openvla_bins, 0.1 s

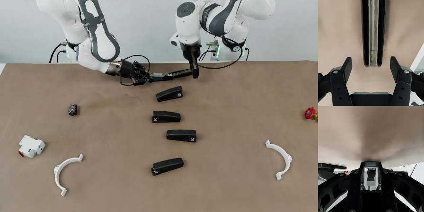R -42 -132 1167, 83 24 50, -11 -81 57, 29. L 164 -162 1165, 20 54 82, -13 -81 57, 66. Camera 891, 2 -58 -81

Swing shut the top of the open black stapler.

128 128 128 128 128 128 1 128 128 128 128 128 128 180
